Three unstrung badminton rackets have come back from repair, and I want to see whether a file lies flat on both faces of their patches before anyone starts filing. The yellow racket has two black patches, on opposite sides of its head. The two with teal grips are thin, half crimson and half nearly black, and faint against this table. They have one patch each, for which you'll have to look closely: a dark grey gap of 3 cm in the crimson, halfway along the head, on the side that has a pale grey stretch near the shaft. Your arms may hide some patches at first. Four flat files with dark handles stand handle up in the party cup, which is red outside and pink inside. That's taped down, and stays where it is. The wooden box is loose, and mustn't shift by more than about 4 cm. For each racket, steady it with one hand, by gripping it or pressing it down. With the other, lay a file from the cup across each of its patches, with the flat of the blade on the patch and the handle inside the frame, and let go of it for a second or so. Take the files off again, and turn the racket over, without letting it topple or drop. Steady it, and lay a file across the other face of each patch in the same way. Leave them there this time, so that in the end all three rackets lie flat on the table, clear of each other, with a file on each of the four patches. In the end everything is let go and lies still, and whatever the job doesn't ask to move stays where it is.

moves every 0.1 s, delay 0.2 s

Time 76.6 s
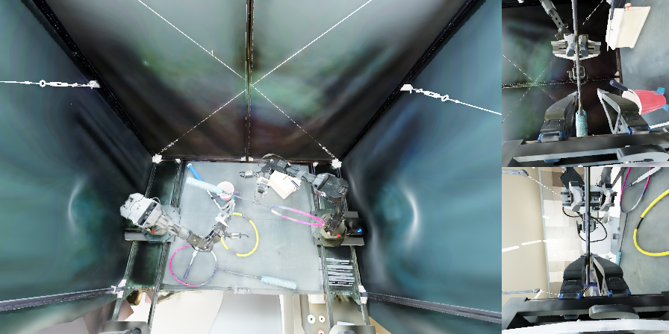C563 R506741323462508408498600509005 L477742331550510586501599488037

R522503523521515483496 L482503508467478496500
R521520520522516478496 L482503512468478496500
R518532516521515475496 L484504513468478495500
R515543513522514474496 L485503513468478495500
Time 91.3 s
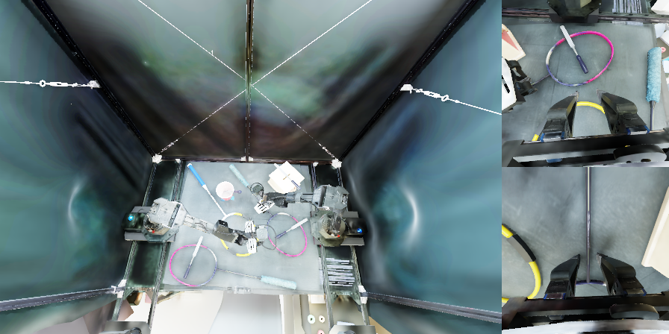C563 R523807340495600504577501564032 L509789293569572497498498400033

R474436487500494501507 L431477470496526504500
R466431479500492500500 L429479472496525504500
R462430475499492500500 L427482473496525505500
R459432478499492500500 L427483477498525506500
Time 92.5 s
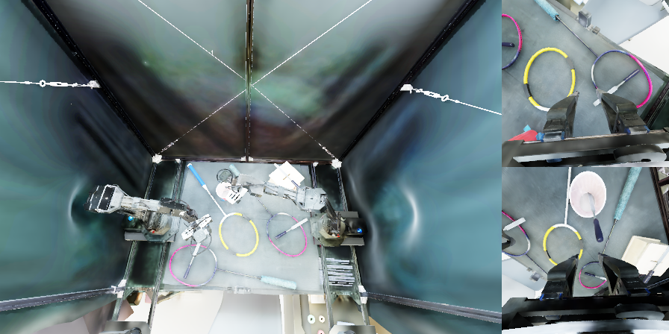C563 R484757344496600501560502580038 L445781298535581454421499439033

R492505508 L470529557497498503500
R496500501 L473529559496497503500
R498499500 L477528561496498503500
L488525563496498502500
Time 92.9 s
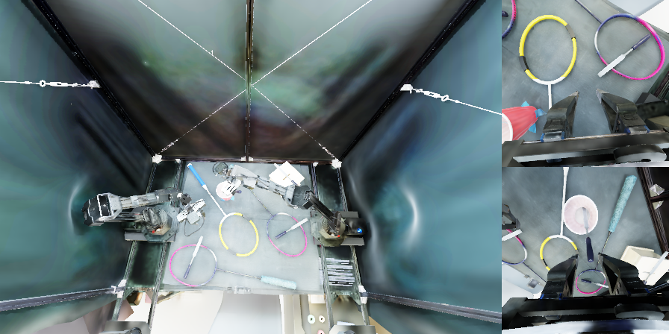C563 R480760350496600501560501580038 L434790321535582455421501438033

R498501499 L501519566497499501500
L519511565
L531505562
L534510549
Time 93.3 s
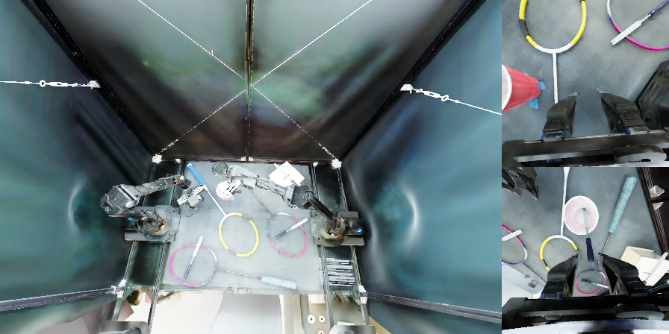C563 R480760350496600501559501580038 L432797344534582455423498437033

L531518537
L519515520
L511508509
L506503502
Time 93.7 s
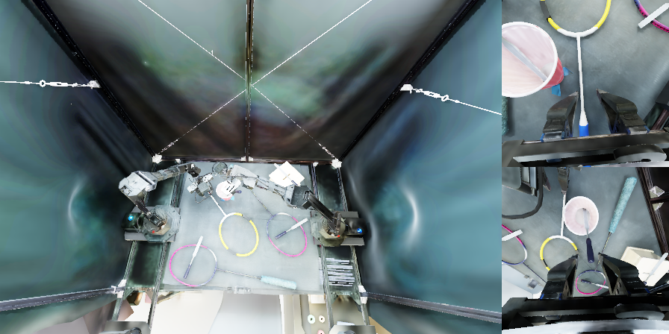C563 R480760350496600501559502580038 L442801359534582454422497437033

L505502501
L505501500
L504500499
L502500499
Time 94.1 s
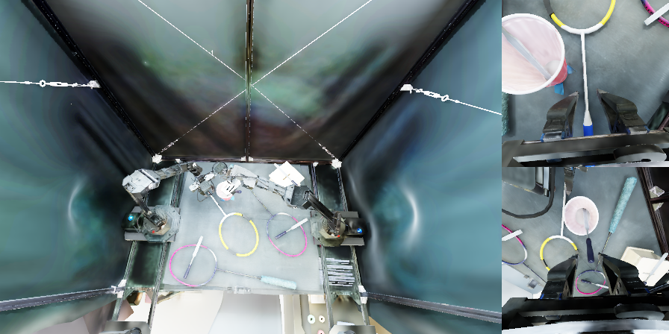C563 R480760350496600501559502580038 L443802359534582454422497437033

hold
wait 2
L500503500
L500506500
L499507501
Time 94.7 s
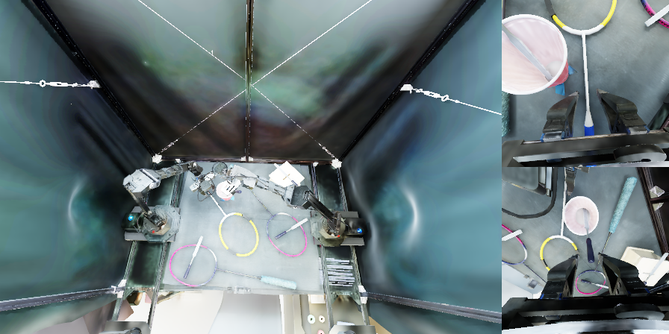C563 R480760350496600501559502581038 L443802359534582453422497437033

L498508500
L498508501
L497508500
L497509500
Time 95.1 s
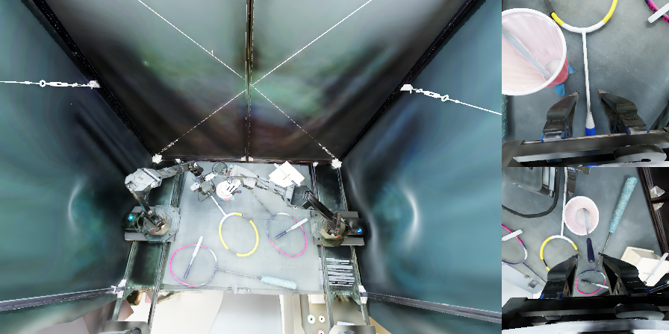C563 R480760350496600501559502581038 L443804360534582454422498438033

L497510499
L496509498
L496509498
L496510498
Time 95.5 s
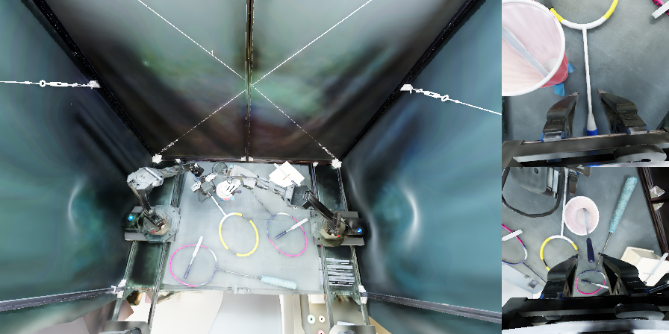C563 R480760350496600501559502581038 L444807360535582454422498438033

L495509498
L495510497
L495510497
L495510497
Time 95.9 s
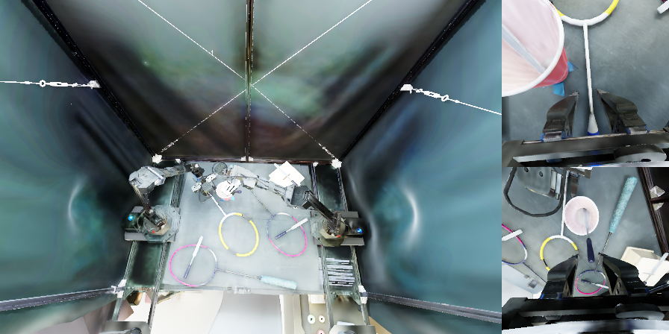C563 R480760350496600501559502581038 L444809361535582454422498438033

L495509496
L494509496
L494508496
L494508496
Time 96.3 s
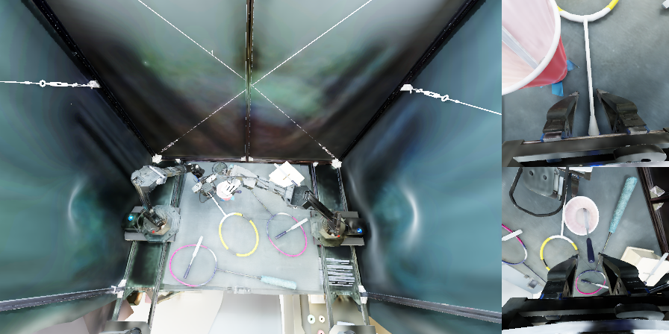C563 R480760350496600501559502581038 L444811361535582454422498438033

L500500500500500500500
L500500500
hold
hold
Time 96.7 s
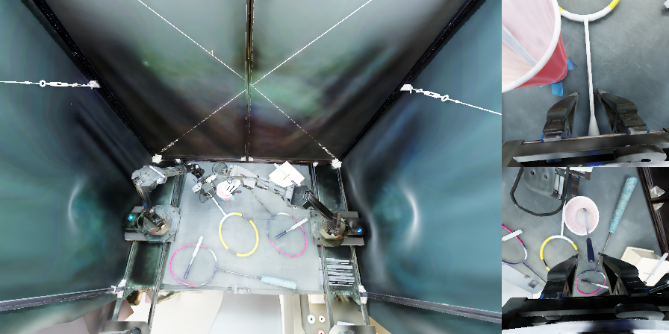C563 R480760350496600501559502581038 L444811361535581454422499437033

R502511502499496499500 L496499498499500501500
R503522505499493498500 L493497497499500502500
R503530507499494499500 L493497496
R503531508499496500500 L495497499
R503521507 L497497499500499501467
R503513506 L497498499500498501467
